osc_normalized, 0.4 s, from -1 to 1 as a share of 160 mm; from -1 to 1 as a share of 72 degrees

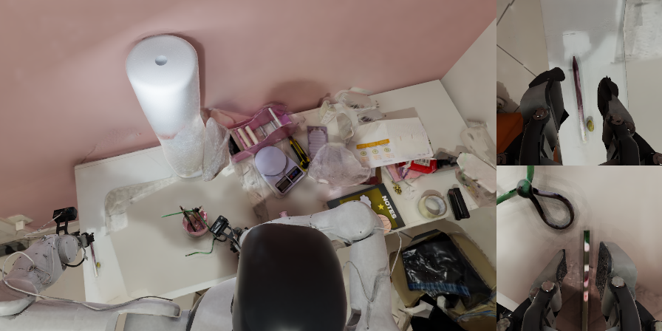R 295 96 29, 20 36 -91, 87 -50 0, 31. L 246 633 68, 35 12 -93, 31 -95 0, 32. Camera 66 53 1303, 38 1 -92, 8 -100 2

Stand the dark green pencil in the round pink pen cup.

[0.000, 0.000, 0.000, 0.000, 0.000, 0.000, 0.47, -0.011, 0.044, -0.198, 0.011, -0.024, 0.058, 0.45]
